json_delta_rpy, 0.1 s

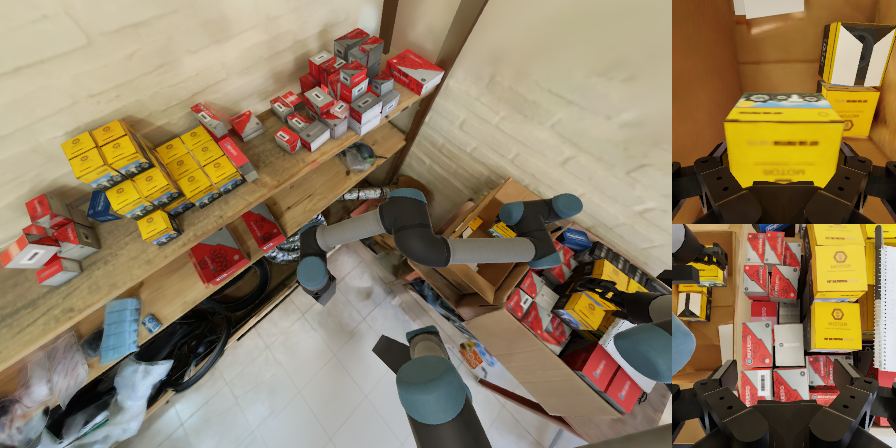R 427 -376 459, 34 -5 -94, -14 -99 0, 85. L 695 -213 196, 17 -2 -99, 13 99 0, 79. Camera -56 142 1049, 30 25 -92, 65 -76 1

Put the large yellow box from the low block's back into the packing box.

{"left": {"position": {"x": 0.9, "y": -0.1, "z": -21.5}, "rotation": {"roll": 0.0, "pitch": 0.4, "yaw": 0.1}}}
